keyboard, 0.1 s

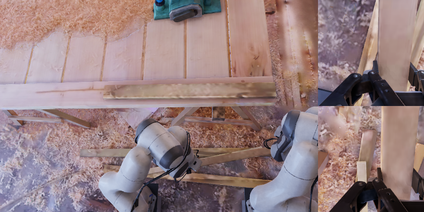R 508 1660 301, 9 99 -8, 15 -9 -98, 44. L -74 1665 210, 0 100 -9, -16 9 98, 45. Camera 1986, -14 93 34, 99 15 0

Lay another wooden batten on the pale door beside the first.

R> a6 r20 s3 e1 x40 L> a7 r21 w4 e1 x41
